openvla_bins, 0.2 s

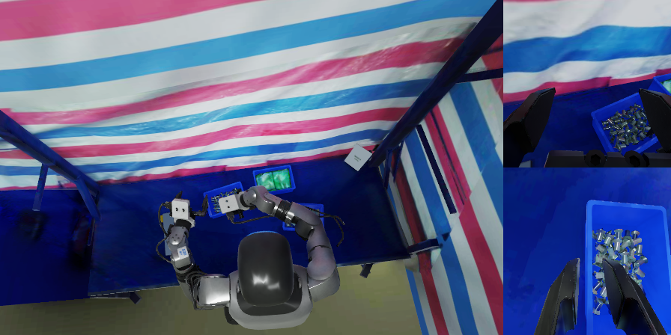R -81 151 1110, -60 39 70, -32 -92 24, 21. L -191 93 1018, 17 -76 63, 99 11 -12, 82. Camera 1153, -1 -37 -93

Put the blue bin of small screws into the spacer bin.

128 131 139 128 128 128 62 128 128 128 128 128 128 255
